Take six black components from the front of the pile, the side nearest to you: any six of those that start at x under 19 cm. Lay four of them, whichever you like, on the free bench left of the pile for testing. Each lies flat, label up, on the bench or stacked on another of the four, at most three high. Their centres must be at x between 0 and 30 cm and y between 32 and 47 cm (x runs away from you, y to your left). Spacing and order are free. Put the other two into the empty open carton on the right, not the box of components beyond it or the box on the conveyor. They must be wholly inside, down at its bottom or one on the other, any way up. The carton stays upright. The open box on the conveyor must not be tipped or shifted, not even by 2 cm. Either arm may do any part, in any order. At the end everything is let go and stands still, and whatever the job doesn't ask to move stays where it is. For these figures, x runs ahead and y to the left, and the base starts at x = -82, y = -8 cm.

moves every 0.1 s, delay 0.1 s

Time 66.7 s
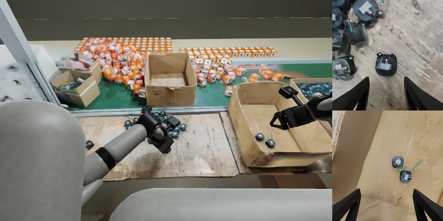C546 R614630356487590542595500530066e625560258 L503666352524594524570501428043e446595279

R496493500 L498500500
R497495500 L498500499
R495499499 L498500499
R496499499
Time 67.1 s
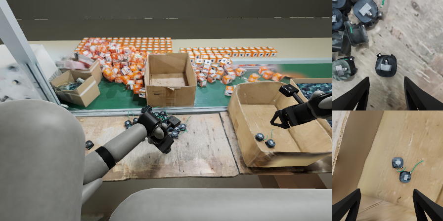C546 R614628356487590542595499531066e625558258 L503666352524594524570500428043e446594279

R497499500
R498500500
R497500500
R498499500
hold
L501506501
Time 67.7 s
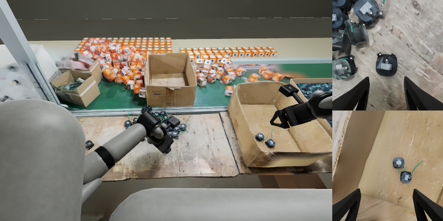C546 R613628356487590542595500531066e625558258 L503666352524594524570500428043e446594280

L502512503
L505520503
L511522506
L511517505
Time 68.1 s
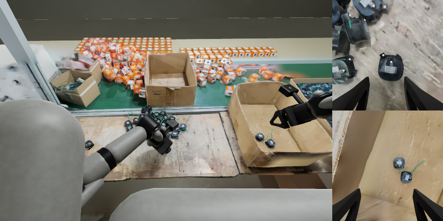C546 R613628356486590542595500531066e625558258 L502674354523594524571501429043e448595280

L509509503
L507501502500501499465
L505500501500501499465
L504499501500500499477
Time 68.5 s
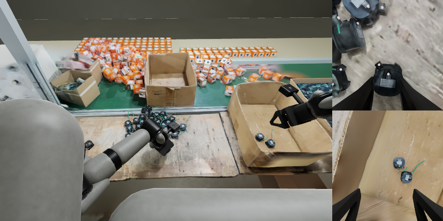C546 R613628356486590542595500531066e625558258 L503677354523594524571500429027e451596281

L504498500500500500482
L503498500500501500482
L503498500500501500482
L502494500
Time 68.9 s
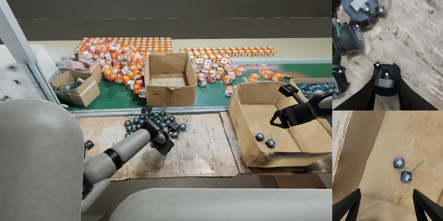C546 R613628356486590542595500531066e625558258 L504677355524594524570500429027e451596281

L502490500
L502483500
L501478501
L498475501
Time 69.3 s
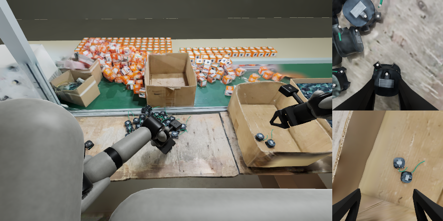C546 R613628356486590542595500531066e625558258 L506672354525594523570500428027e450595282

L497473501
L497481502
L497492502
L497499500
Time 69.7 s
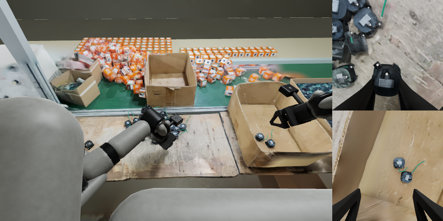C546 R613628356486590542595500531066e625558258 L506665355524594524569500428027e448594282

L497499499
L498499499
L498499500
L499498500
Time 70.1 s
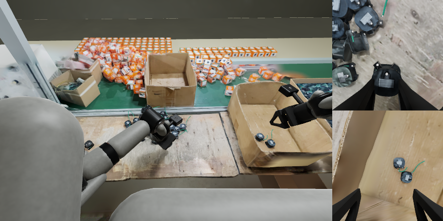C546 R613628356486590542595500531066e625558258 L505665355524594524570500428027e448594282

L499498500
hold
hold
hold
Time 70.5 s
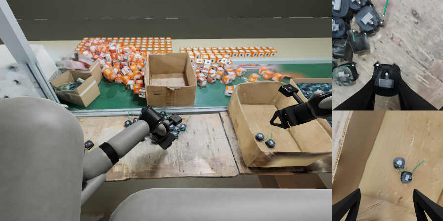C546 R613628356486590542595500531066e625558258 L505665355524594524570500428027e447593282

hold
L494499500
L488499499
L476500498500499500490
L470500497500498499490
L465500496500496499490
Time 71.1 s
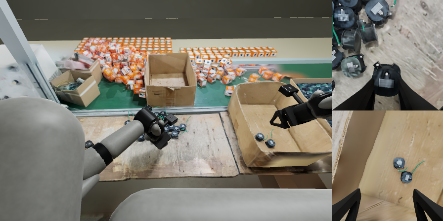C546 R613628356486590542595500531066e625558258 L498665355523594525571501429027e444592280

L465501495499496499490
L466502495499495499490
L466501495499494500490
L466501495500494500490
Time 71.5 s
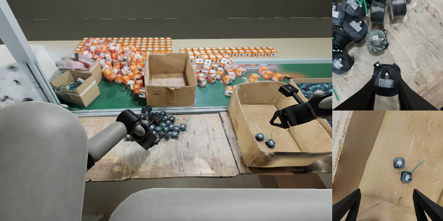C546 R613628356486590542595500531066e625558258 L482664354521594526577500436027e436590275

L467501495500493500490
L465502495500492500490
L466502495500492500490
L466502495500492500490
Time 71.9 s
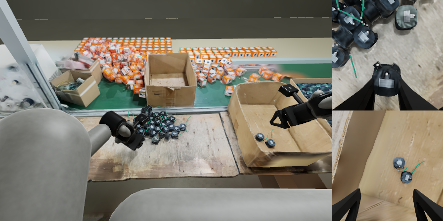C546 R613628356486590542595500531066e625558258 L470664353519594528582500443027e431589270

L466501495500492500490
L466501496500492499490
L466501496500492499490
L466502495499492500490
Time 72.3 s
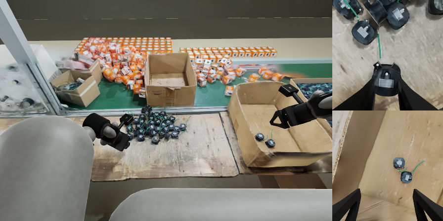C546 R613628356486590542595500531066e625558258 L456664352516594531589500454027e427588265

L466503494499493500490
L465503495499493500490
L462503495499493500490
L465502495500495499490
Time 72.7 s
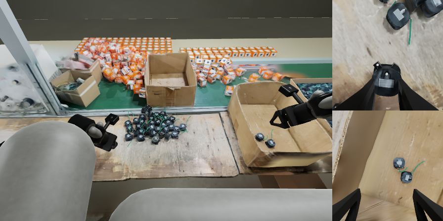C546 R613628356486590542595500531066e625558258 L440663352512594532593501464027e424586261

L465502494500496499490
L464503493499497500490
L464503494
L464504496
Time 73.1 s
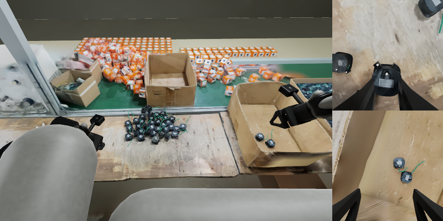C546 R613628356486590542595500531066e625558258 L427664350511594533595500468027e421583260

L463505496
L466513496
L470519498
L482523499
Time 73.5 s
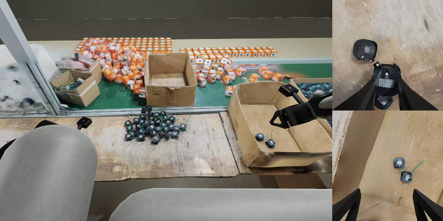C546 R613628356486590542595500531066e625558258 L414667349510594533595501469027e419580260

L497523500
L504517501
L503512501
L501506501500500499518
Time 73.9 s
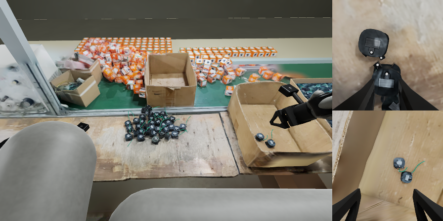C546 R613628356486590542595500531066e625558258 L411675349510594533595501469027e422583262

L502504501500500499518
L502501501500501500516
hold
L501497498
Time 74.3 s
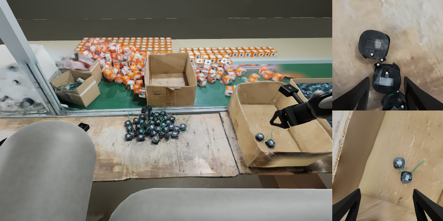C546 R613628356486590542595500531066e625558258 L411675349510594533595501469043e422583262

L500493496
L501483494
L499476491
L502472492
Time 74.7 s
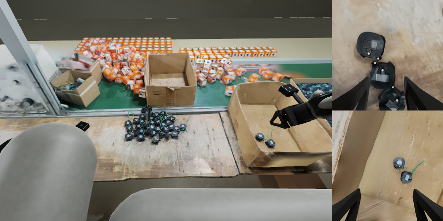C546 R613628356486590542595500531066e625558258 L412669348511594533595500468043e420580260

L506473492
L505486493e496496491
L501497495e500502495
L500504495
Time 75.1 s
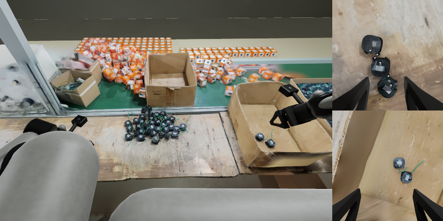C546 R613628356486590542595500531066e625558258 L413661347510594534595502468043e417577256

L502503497
L501502498
L501502498
L501501498
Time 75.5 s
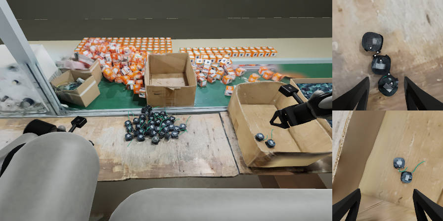C546 R613628356486590542595500531066e625558258 L413662347510594533595501468043e417578256

hold
hold
hold
hold
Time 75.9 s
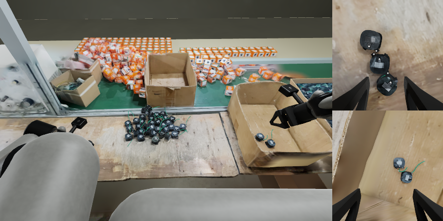C546 R613628356486590542595500531066e625558258 L413663346510594533595501468043e417578256

L506499502
L513498503
L525497506
L532496509
L537496510
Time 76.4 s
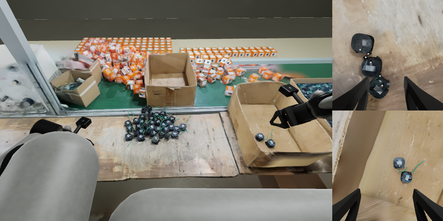C546 R613628356486590542595500531066e625558258 L421663347510594532595501468043e419581257

L537496511
L537496511
L538495511
L537495511501501499500
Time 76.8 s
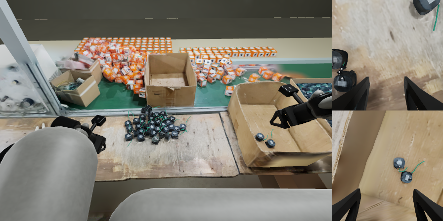C546 R613628356486590542595500531066e625558258 L435663349510594531595500468043e423586259

L537495511
L536495511
L537495511501501501500
L537495511
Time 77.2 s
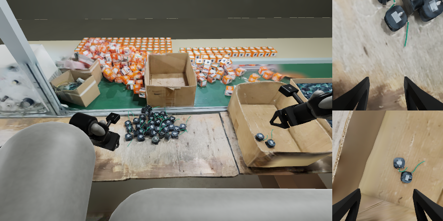C546 R613628356486590542595500531066e625558258 L450662352511594531594499467043e429591263

L536494511
L536494511502501500500
L537495510
L536495510
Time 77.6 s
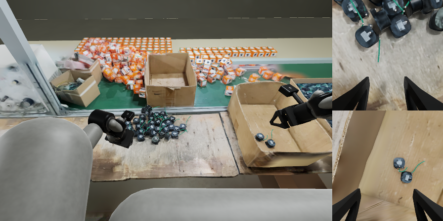C546 R613628356486590542595500531066e625558258 L464661355512594531594500466043e437596267

L536495511
L535498510
L533499509
L521499507
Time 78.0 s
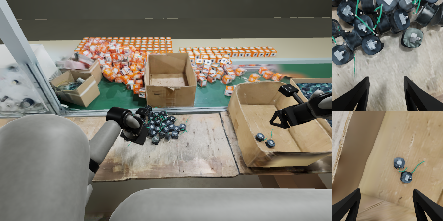C546 R613628356486590542595500531066e625558258 L477661358512594532594500466043e445600271

L517501507
L514503507e519506505
L517504506e521507504
L518503504
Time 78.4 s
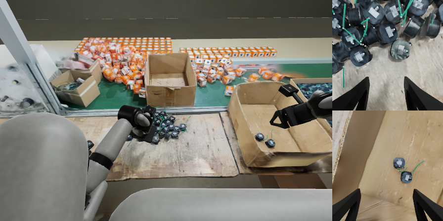C546 R613628356486590542595500531066e625558258 L483661361511594533594501466043e451602274

L508504500
L505505501
L502506503
L504507503
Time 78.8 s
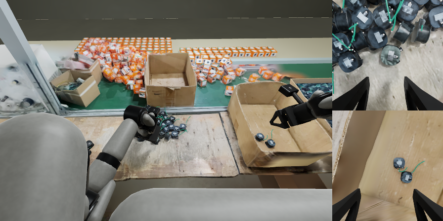C546 R613628356486590542595500531066e625558258 L487664361511594531594500466043e455604275

L504504505
L504504505e509502501
L504505504e509502501
L505504502
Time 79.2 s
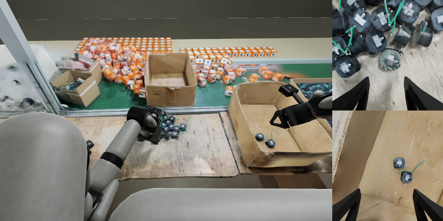C546 R613628356486590542595500531066e625558258 L489665363511594533594501465043e457604275

L501503500
hold
hold
hold
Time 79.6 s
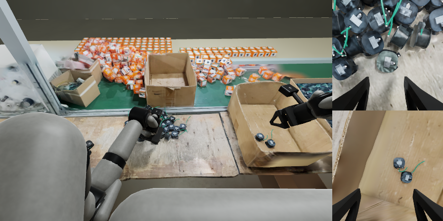C546 R613628356486590542595500531066e625558258 L489666363511594532594500466043e458604275

hold
hold
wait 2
L501503501
L501507503
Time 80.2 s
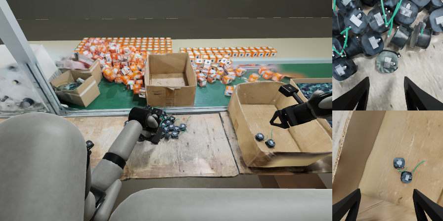C546 R613628356486590542595500531066e625558258 L489667363512594532594500466043e459604276

L502514505500501500500
L505517508
L505516507
L504512507
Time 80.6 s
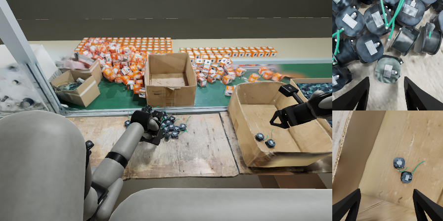C546 R613628356486590542595500531066e625558258 L490674365512594532594500466043e460603278

L503507505
L502504504
L502501502500501500465
L501500501500501500465e505501500
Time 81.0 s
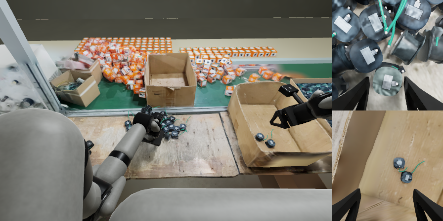C546 R613628356486590542595500531066e625558258 L490677366512594532594500466031e461603280

L501498501500501500477e504502499
L502499500500500500483
L501498499500500500483
L500498499500500500483
